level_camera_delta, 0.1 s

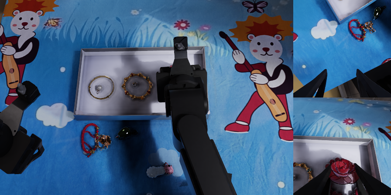R 38 637 366, -3 62 78, 100 -1 4, 38. L -252 562 173, 14 97 22, 84 0 -54, 52. Camera 681, -5 90 43, 100 5 0

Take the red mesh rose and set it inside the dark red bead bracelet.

R498510499499499500497 L500500500500500500500
